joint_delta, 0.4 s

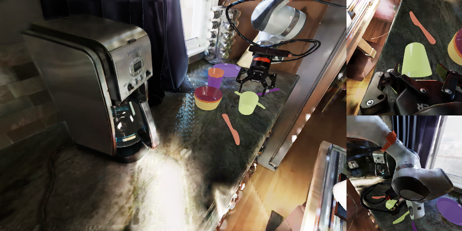R joints -28 13 -4 -124 27 106 28, 421 -141 64, -15 59 -79, 97 26 0, 88. Camera 258 541 428, 52 -60 -61, -75 -67 1

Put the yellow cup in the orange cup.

R502531499502506526485500
